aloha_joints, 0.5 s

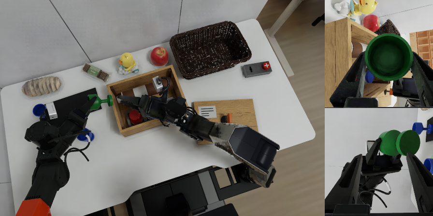R joints 43 118 -61 -56 14 91, 370 62 213, 57 82 2, 4 -1 -100, 54. L joints -10 100 -54 -25 -35 -62, 398 157 197, 66 -70 -26, -5 -38 92, 50. Camera 132 9 855, 26 -9 -96, -31 -95 0
[-0.177, 1.742, -0.934, -0.430, -0.602, -1.084, 0.54, 0.742, 2.060, -1.072, -0.983, 0.243, 1.589, 0.58]

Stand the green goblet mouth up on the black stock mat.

[-0.167, 1.836, -1.285, 0.067, -0.466, -0.681, 0.09, 0.742, 2.060, -1.072, -0.983, 0.243, 1.589, 0.59]
